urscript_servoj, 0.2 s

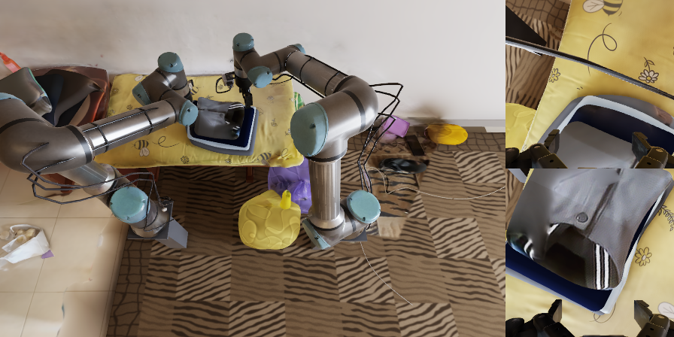R joints 118 -64 86 -113 -90 99, 515 19 204, 1 1 -100, 95 31 1, 88. L joints 53 -94 122 -118 -90 33, 411 254 210, 0 0 -100, 94 33 0, 87. Camera -277 -23 1168, 42 0 -91, 1 -100 0
servoj([2.0528, -1.1166, 1.5092, -1.9696, -1.5686, 1.7341]) # right
rq_move(0) # right
servoj([0.9234, -1.6376, 2.1322, -2.0649, -1.5724, 0.5823]) # left
rq_move(1) # left

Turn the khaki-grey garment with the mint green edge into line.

servoj([2.0528, -1.1166, 1.5092, -1.9704, -1.5686, 1.7341]) # right
rq_move(1) # right
servoj([1.0600, -1.5666, 1.9961, -2.0003, -1.5725, 0.4044]) # left
